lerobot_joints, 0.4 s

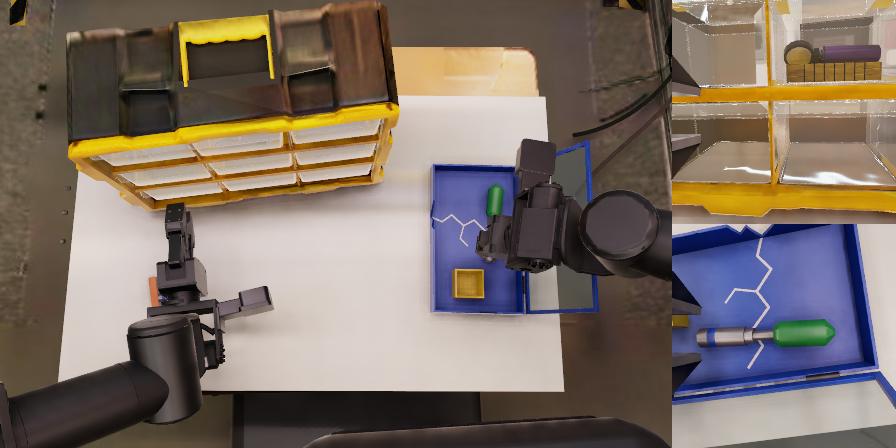R joints -50 -51 97 -100 -131 14 -56, 289 -202 70, -1 0 -100, -18 -98 0, 29. L joints -13 47 -81 -92 0 48 67, 340 284 103, 98 13 -14, -14 -1 -99, 29. Camera 164 49 975, 18 0 -98, -1 -100 0
{"right_j1.pos": -50.1, "right_j2.pos": -50.9, "right_j3.pos": 97.1, "right_j4.pos": -100.1, "right_j5.pos": -131.3, "right_j6.pos": 13.5, "right_j7.pos": -56.1, "right_grip.pos": 27, "left_j1.pos": -13.1, "left_j2.pos": 47.0, "left_j3.pos": -81.4, "left_j4.pos": -92.5, "left_j5.pos": 0.4, "left_j6.pos": 48.1, "left_j7.pos": 67.2, "left_grip.pos": 28}

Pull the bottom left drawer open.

{"right_j1.pos": -50.1, "right_j2.pos": -50.9, "right_j3.pos": 97.1, "right_j4.pos": -100.1, "right_j5.pos": -131.3, "right_j6.pos": 13.5, "right_j7.pos": -56.1, "right_grip.pos": 28, "left_j1.pos": -16.0, "left_j2.pos": 45.8, "left_j3.pos": -81.5, "left_j4.pos": -89.5, "left_j5.pos": 0.0, "left_j6.pos": 46.4, "left_j7.pos": 64.7, "left_grip.pos": 28}
